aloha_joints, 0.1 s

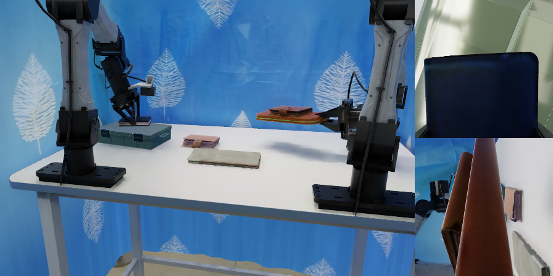R joints -18 110 49 -31 -86 -2, 317 -237 103, 31 95 -7, -3 -7 -100, 13. L joints 11 98 66 -55 19 88, 310 311 75, 10 -32 -94, -98 -21 -3, 57. Camera -656 -136 320, 94 21 -28, 22 -98 0
[0.184, 1.713, 1.148, -0.968, 0.339, 1.539, 0.58, -0.315, 1.923, 0.856, -0.547, -1.499, -0.033, 0.14]

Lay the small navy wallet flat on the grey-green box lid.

[0.186, 1.718, 1.151, -0.973, 0.343, 1.544, 0.40, -0.315, 1.923, 0.856, -0.547, -1.499, -0.033, 0.00]
